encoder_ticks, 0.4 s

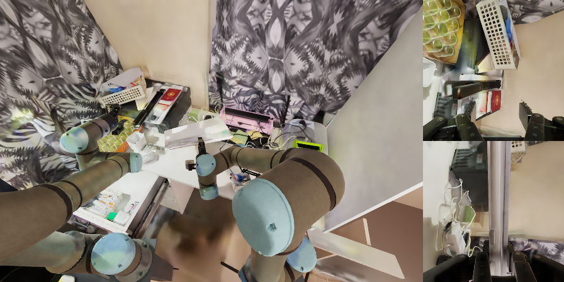R joints 120 -76 121 -38 111 -87, 509 37 176, 98 16 -12, 12 2 99, 23. L joints 88 -94 135 -197 -94 91, 556 401 321, 91 -9 -41, 41 -1 91, 61. Camera -100 -9 919, 63 -1 -77, -1 -100 1
3418,1186,3428,1615,3314,1061,23,3050,983,3579,-189,979,3080,61

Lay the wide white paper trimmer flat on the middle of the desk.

3665,1394,3167,1931,3832,1336,0,3145,912,3448,102,919,3143,60
